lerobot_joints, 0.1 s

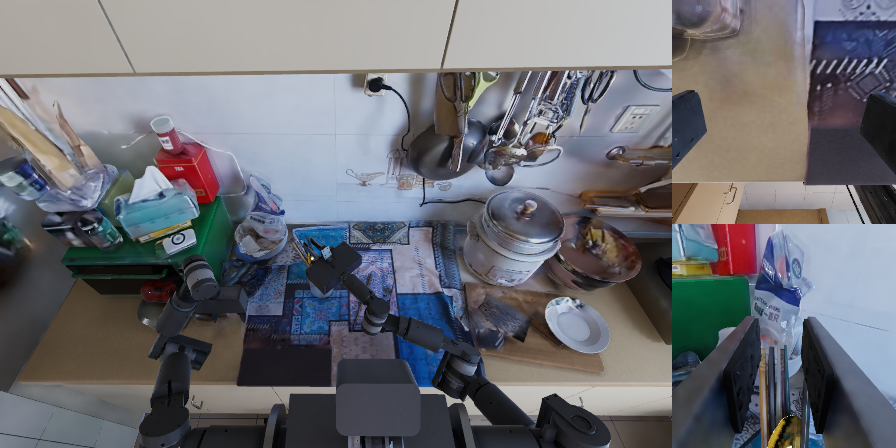R joints 148 -111 20 59 -26 -29 -108, 552 146 238, 73 68 -1, 68 -73 0, 21. L joints -136 -67 119 -115 -61 136 -57, 367 406 98, -3 -2 -100, -1 -100 2, 86. Camera -48 46 1062, 64 2 -77, 1 -100 -2
{"right_j1.pos": 148.2, "right_j2.pos": -110.5, "right_j3.pos": 20.2, "right_j4.pos": 58.8, "right_j5.pos": -25.5, "right_j6.pos": -29.0, "right_j7.pos": -108.5, "right_grip.pos": 24, "left_j1.pos": -136.0, "left_j2.pos": -66.9, "left_j3.pos": 118.7, "left_j4.pos": -114.8, "left_j5.pos": -60.6, "left_j6.pos": 136.4, "left_j7.pos": -56.6, "left_grip.pos": 100}

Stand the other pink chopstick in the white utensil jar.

{"right_j1.pos": 149.5, "right_j2.pos": -107.0, "right_j3.pos": 18.1, "right_j4.pos": 69.8, "right_j5.pos": -15.9, "right_j6.pos": -39.4, "right_j7.pos": -114.6, "right_grip.pos": 31, "left_j1.pos": -136.0, "left_j2.pos": -66.9, "left_j3.pos": 118.7, "left_j4.pos": -114.8, "left_j5.pos": -60.6, "left_j6.pos": 136.4, "left_j7.pos": -56.6, "left_grip.pos": 100}
